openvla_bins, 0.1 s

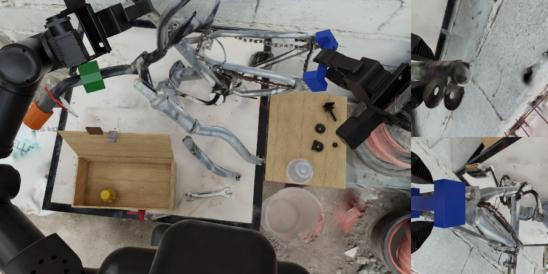R 264 -161 751, -43 -45 78, -63 -46 -62, 50. L -145 -306 800, 50 -53 69, 80 -4 -60, 27. Camera 1051, 0 -22 -98

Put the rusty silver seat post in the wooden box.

128 128 128 128 128 128 138 125 126 124 128 128 128 0
